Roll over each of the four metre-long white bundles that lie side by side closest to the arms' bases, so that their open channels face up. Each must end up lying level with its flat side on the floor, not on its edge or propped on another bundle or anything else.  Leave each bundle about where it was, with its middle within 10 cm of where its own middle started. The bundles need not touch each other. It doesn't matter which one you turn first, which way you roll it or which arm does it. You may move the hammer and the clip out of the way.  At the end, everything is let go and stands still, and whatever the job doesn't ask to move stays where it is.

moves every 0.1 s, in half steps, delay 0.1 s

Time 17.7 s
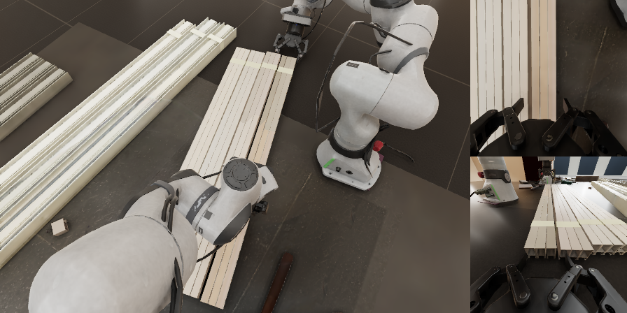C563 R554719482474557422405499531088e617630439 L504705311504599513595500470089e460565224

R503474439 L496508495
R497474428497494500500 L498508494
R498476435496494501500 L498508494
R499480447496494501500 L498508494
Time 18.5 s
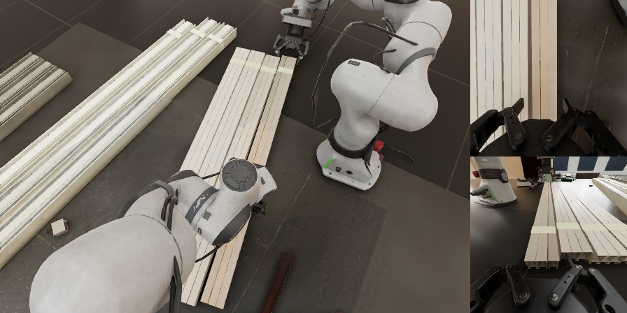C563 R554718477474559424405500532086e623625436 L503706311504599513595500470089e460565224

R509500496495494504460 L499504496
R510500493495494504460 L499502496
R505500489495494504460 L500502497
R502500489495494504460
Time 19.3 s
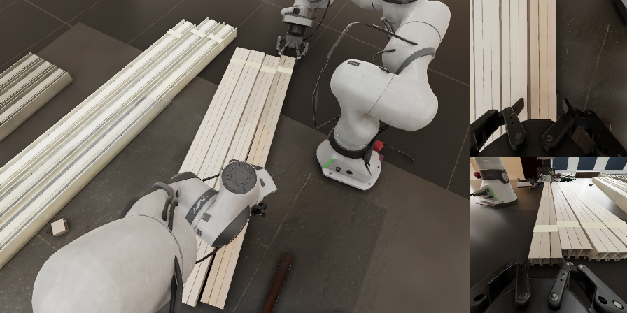C563 R554717478474559423405501532064e622625436 L503707310504599513595500470089e460566224

R506386474486494505490
R514376465485496506490
R521374458482496506490
R524388455482498506490e537468476
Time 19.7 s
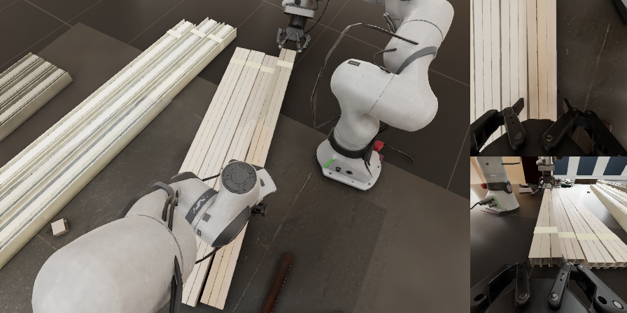C563 R554706477473556422405500532064e623621436 L503707310504599513595500470089e460566224

R533388447477500506490e545474473
R540388439473500507490
R535406443476500508490
R542414442473500507490 L508500497
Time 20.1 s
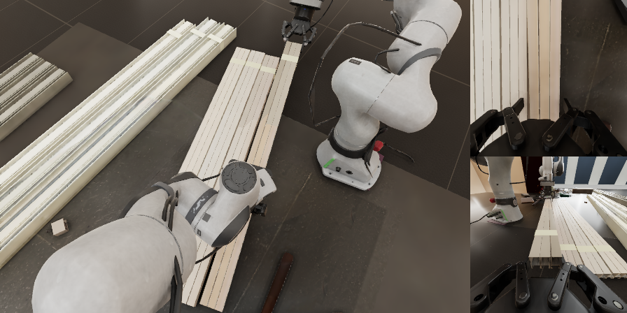C563 R557695474471549418406500533064e627619433 L503707310504599513595500470089e460566224

R547420439470500509490 L515500494
R552428438464498511490 L539500486
R557440439461498514490 L558500481500502500500
R558452443461496514490 L574500476500504500500
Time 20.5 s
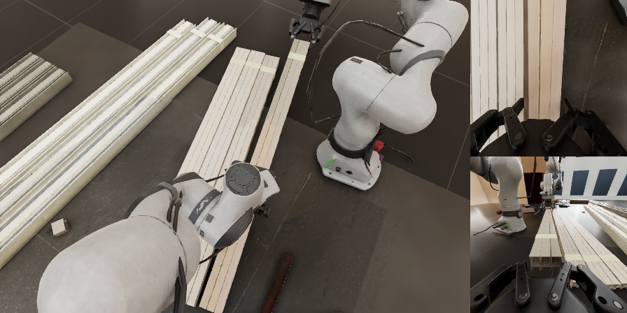C563 R563688469467538414407500536064e631619431 L507707309504599513595500470089e461566224

R554460449461494514490 L580500474
R543462457463492514490 L569500480500504500500
R530462466466492515490e504544502 L563500482
R517462476462502478490 L547498490
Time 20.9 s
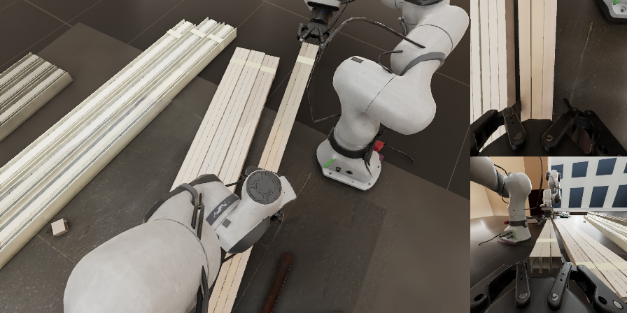C563 R571687463466524409406502535064e633623430 L516708306504599513595500468089e465566224

R508462484457508440490 L532498497
R500462490450514400490 L521498502
R495462496447518375490 L520496503
R496462501445518359490e459440515 L521496505
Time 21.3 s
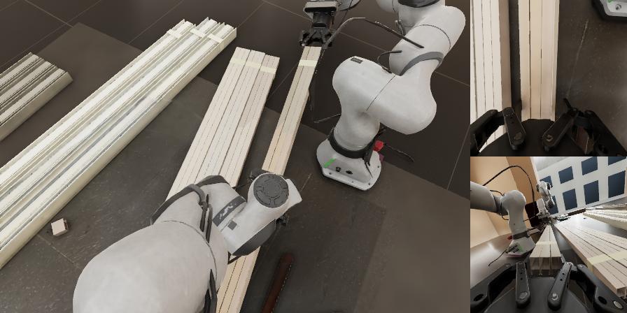C563 R572687460466514407414536537064e632624431 L518708304504599513595501468089e466566224

R498462504448520353490e458438513 L525496504
R504464505447520348490 L525494504
R506468505447520348490 L521496505
R508470504447520348490 L515496504
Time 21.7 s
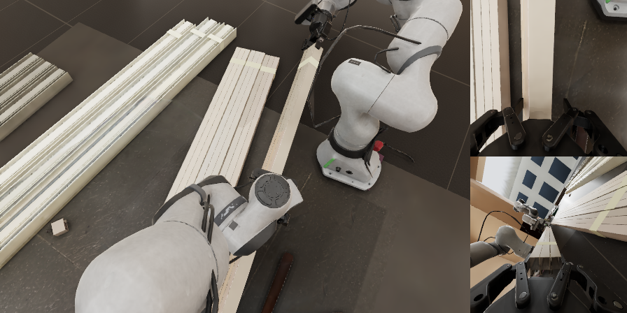C563 R571686460467513406467591524064e626618434 L519708304504599513595501468089e467566224

R505470504449520347490e457444506 L512498503
R505468504449520347490e461450504 L512498503
R505470504449520347490 L512498503
R507472503448520345490 L513500501
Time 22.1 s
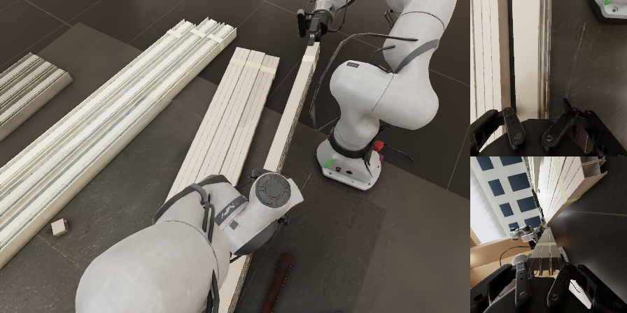C563 R571686460467513406541591498064e620613435 L519707305504599514595501467089e467566224

R507472503448520345490 L513500501
R504470502448520353490e479468498 L512500499
R504466502451520360490e494476495 L510498500
R505474504478520398490 L508498501
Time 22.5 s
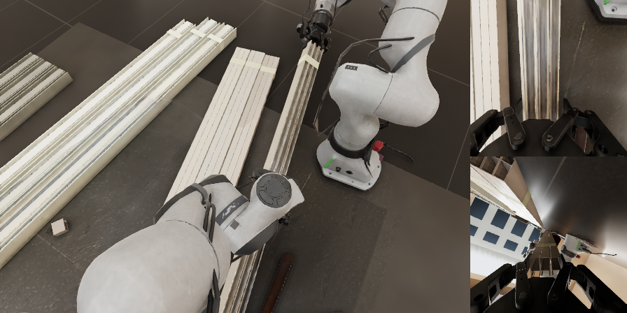C563 R571686460469514406590535475064e614609436 L520708305504599514594500467089e467566224

R511486505504516433490 L506498501
R510508507527510458490
R513522508541508468490e528406450
R515536507549506472490e531402443
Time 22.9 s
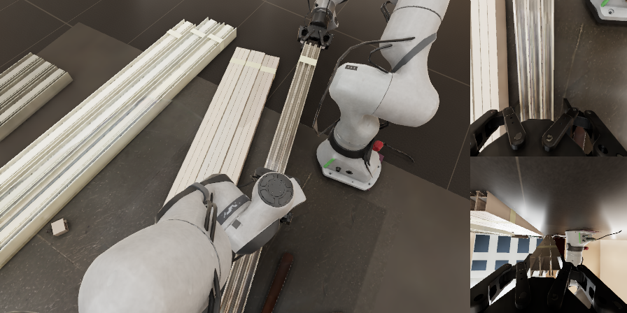C563 R571689462469525408595504469064e614604435 L521707305505599514594500467089e467566225

R520540503548504475490 L496502498
R520526498538504480490 L495502496
R522522496533502481490 L493502497
R519520496530502483490 L493500497
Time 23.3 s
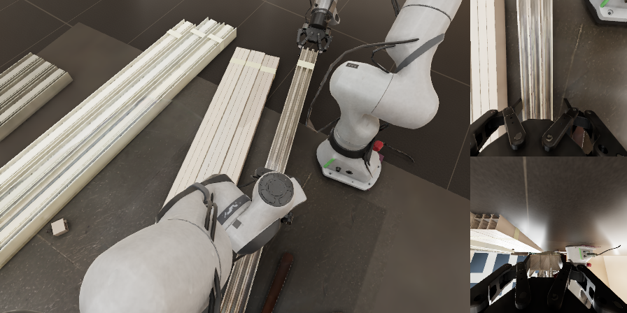C563 R571697464471547417595502468064e616595430 L522707305505599513595499468089e467566225

R518518497528500485490 L494500499
R519514496525500487490 L493500500
R518502494517500490490 L493500500
R521498495516500491490 L493500500
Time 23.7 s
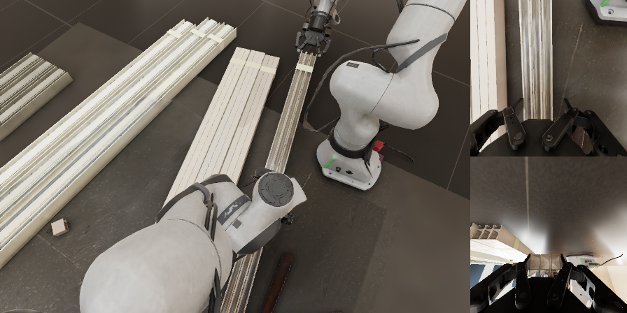C563 R571703465473559424594501467064e616590427 L522707305505599513595499468089e467566225

R521498495516500491490 L493500500
R521500495519500492490 L493500500
R519502496519500492490 L493500500
R519500496520498490490 L493500500
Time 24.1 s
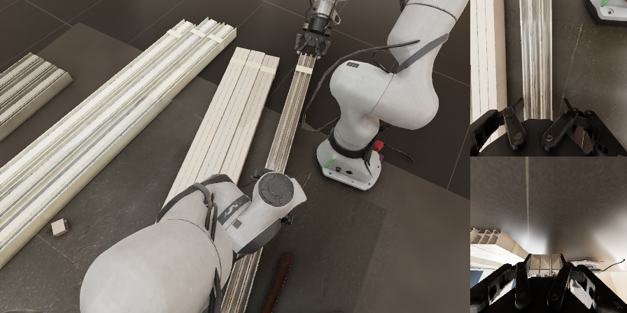C563 R571705465474564428594501467064e615587425 L522707305505599513595499468089e467566225

R519494496514498492490 L494500502
R521488495511498495490e510472473 L494498502
R521484492506498495490 L496498501
R521484492505498496490
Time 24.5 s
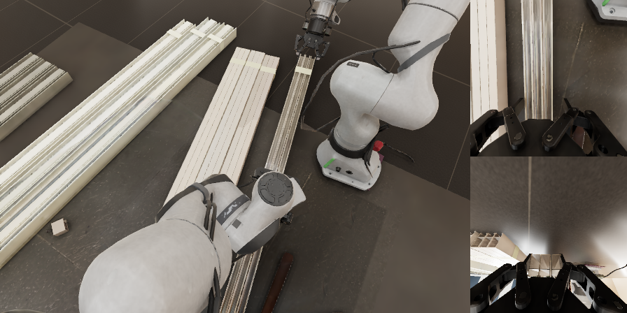C563 R571707466475569432594501467064e615584423 L521708305505599513595500468089e467566225

R521486492504498495490
R520486493504498495490
R518486494504498495490
R514488495
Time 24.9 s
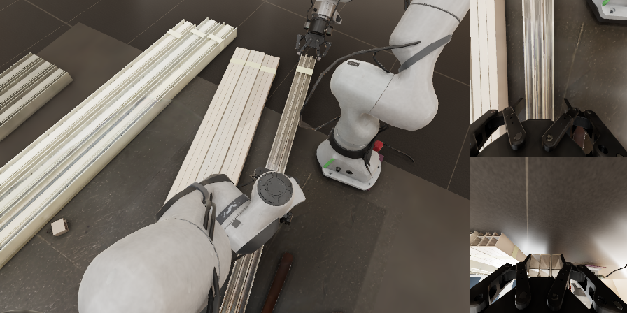C563 R572706465475570433594501466064e616583422 L521708305505599513595500468089e467566225

R509494496
R506498498
R504502499
R504502499
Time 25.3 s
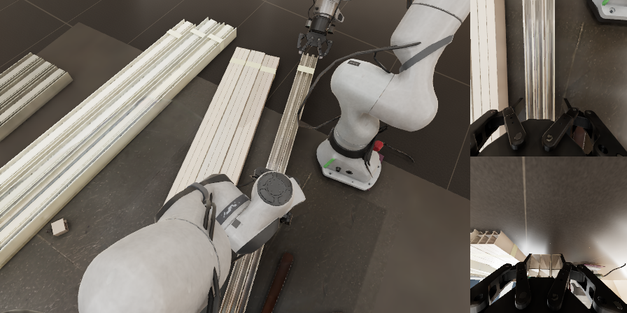C563 R573705465476571434594500466064e617581420 L521708305505599513595500467089e467566225

R503502498
R503514498
R503524498
R503536498
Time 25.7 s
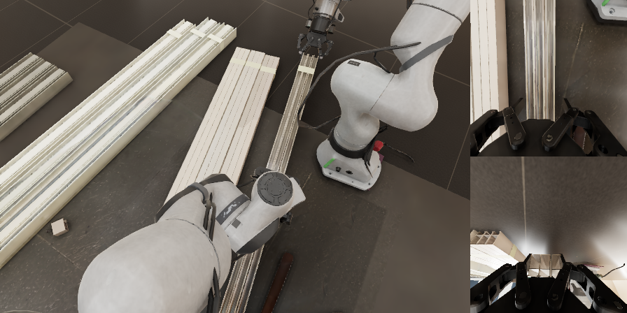C563 R574705465477571434594500467064e617582420 L521707305505599513595500467089e467566225

R503546498
R500552497
R497554500
R494552499
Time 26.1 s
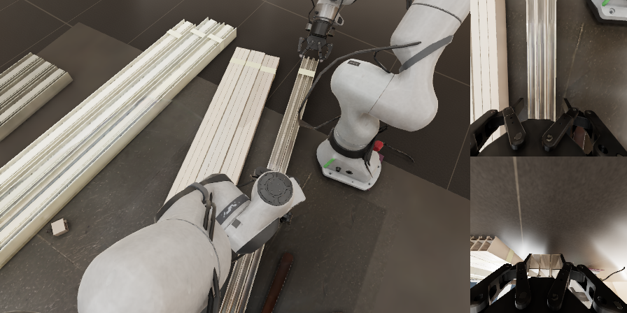C563 R575710465477572435594500467064e618583421 L521707305505599513595500467089e467566225

R490550500
R487546499
R487544499494500502490
R487534499494500502490
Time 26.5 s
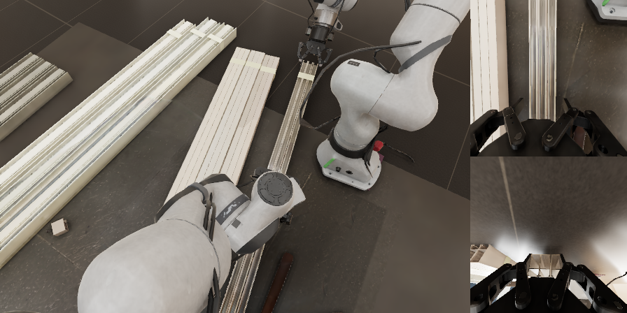C563 R576716465478573435595500467064e619586423 L521707305505599513595500467089e467566225

R486526498494500502490e506532518
R486518498494500502516e506526515
R486512498494502502516
R487506499494502502516
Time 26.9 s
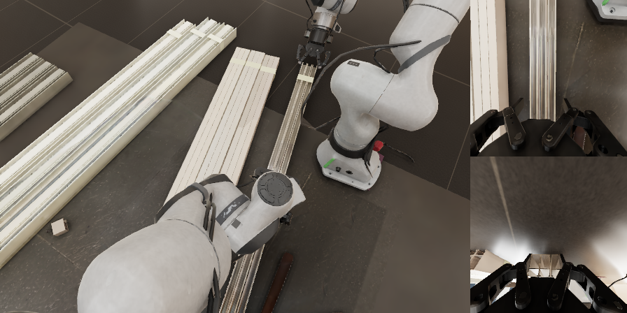C563 R576718465479573435595499468066e619588424 L521707305505599513595500467089e467566225

R487502502495504504511
R493486515495504504500
R499468526495506504500
R498446528495506504500 L482500503
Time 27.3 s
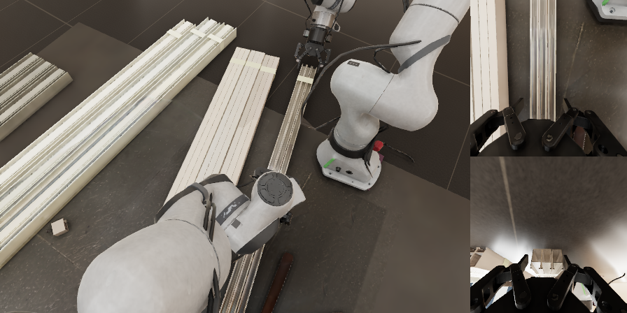C563 R575716465480572434595499470080e619588424 L521707305505599513595500467089e467566225

R494430529495506504500 L465500506
R466442532494506505508 L435500510
R438458537492506506508 L413500513
R421476537492508506506 L407500515502498499500
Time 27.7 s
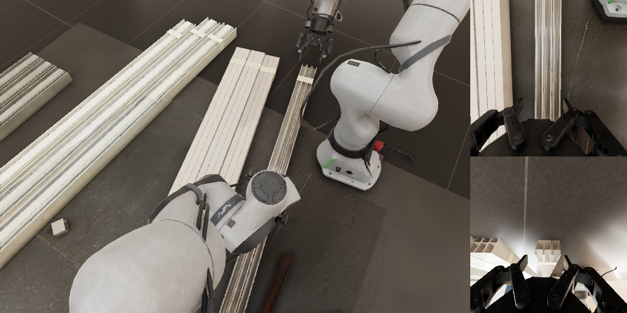C563 R575707470481572433596499472085e617586424 L516707305504599512595500468089e465565224

R404496542491508504500 L412500514
R395508546489510505500e479570552 L421500513
R389518548489510505500e476584559 L426500514
R415520539487512507500 L451498511
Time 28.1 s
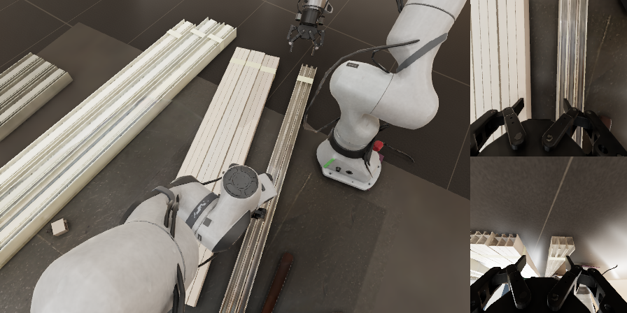C563 R565703475483572433597499474088e613589427 L501708307503599511595501469089e461564222

R420526540489512505500 L452498512504500495500
R426526541488510504500 L457498512
R424526542490510503500 L455498513
R425524539490508503500 L459500512
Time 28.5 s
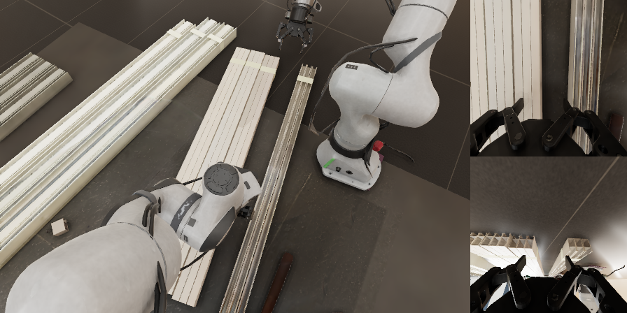C563 R554704480481570432596500473088e610595432 L493707308503599511595501469089e458564221

R438522530491508501500 L471500511505500496500
R447522526491508501500 L480500510
R458522523491510501500 L484498509
R464522521491510501500 L487498509
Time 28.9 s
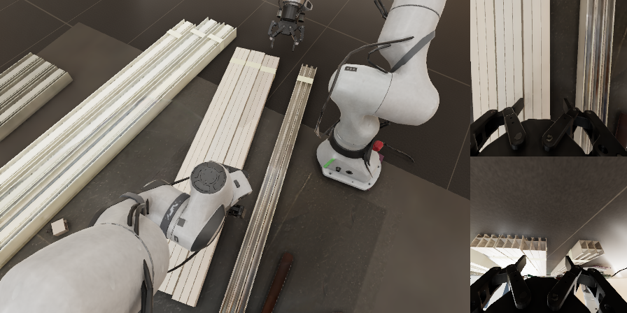C563 R547705483481570431596500474088e605601436 L487708309503599511595501469089e456564221

R467522519491510501500 L487498509505500496500
R466522517493508500500 L487498509505500496500
R466520515493508500500 L487500509505500496500
R465520513493508500500 L487500509505500496500
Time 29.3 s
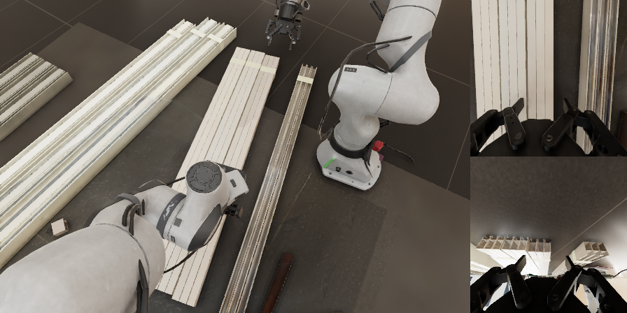C563 R544706485480569430596501473088e603604437 L485707309503599511595501470089e455563221

R468520513493508500500 L490500510505500496500
R474520512493508500500 L494500509505500496500
R479520508493508500500 L497500510505500496500
R484518504493508500500 L499500508505500496500
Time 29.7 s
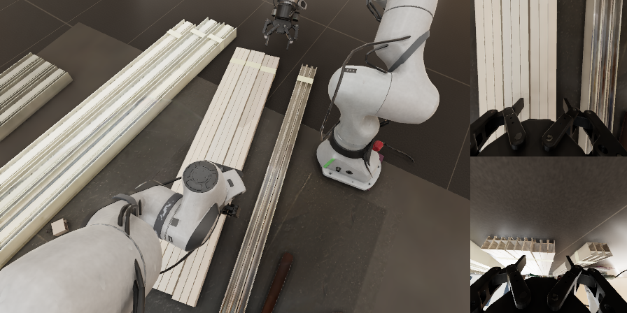C563 R541706486480569430596501473088e602605438 L484707309503599511595501470089e455563221

R486518505492508499500 L499500508505500496500
R486518505492508499500 L499500508505500496500
R484518504494508499500 L499500506
R485518503494508499500 L498500504
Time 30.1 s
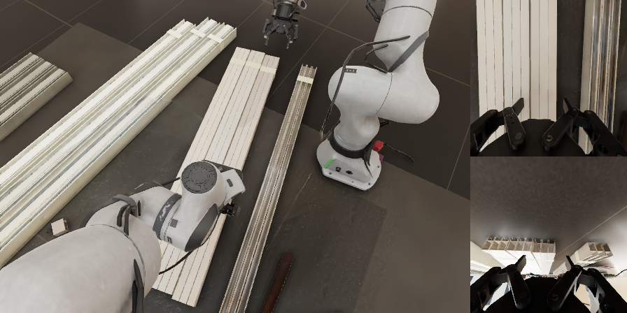C563 R541706487480568430596500473088e601607439 L484707310504599512595500470089e455563220

R488512501496506501500
R492504503
R496496501
R498492501
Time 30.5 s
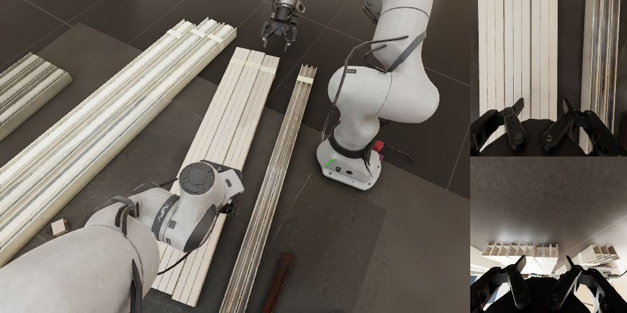C563 R540709487478567429595499470088e600610440 L483707310504599513595500470089e454563220

R500492500
R502494499
R502496496
R502498496
